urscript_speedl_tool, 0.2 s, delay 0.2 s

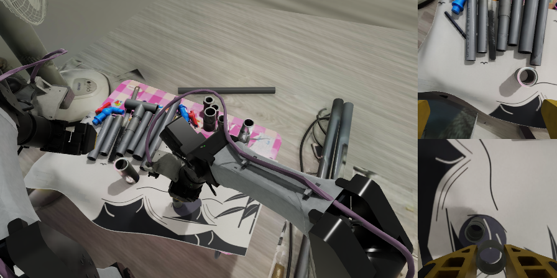R -69 612 271, -35 93 14, 31 -3 95, 21. L -309 477 326, 5 89 46, 99 1 -14, 94. Camera 701, 0 83 56, 100 0 0

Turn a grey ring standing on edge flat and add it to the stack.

speedl(in_tool([0.000, -0.009, 0.019, 0.02, 0.00, 0.00]), a=5) # right
rq_move(227) # right
speedl(in_tool([0.000, 0.000, 0.000, 0.00, 0.00, 0.00]), a=5) # left
rq_move(0) # left
